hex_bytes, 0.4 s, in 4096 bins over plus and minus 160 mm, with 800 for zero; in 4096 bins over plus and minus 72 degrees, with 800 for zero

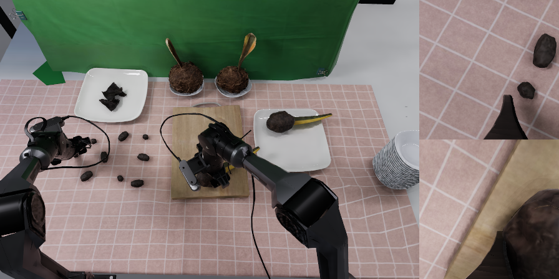R 18 810 344, -2 100 0, -51 -1 86, 66. L -409 812 418, -18 91 37, 89 0 45, 49. Camera 863, 2 87 50, 100 -2 0

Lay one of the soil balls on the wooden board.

7E28417E37F17FB8062417BE7F49647FD8107FEA92
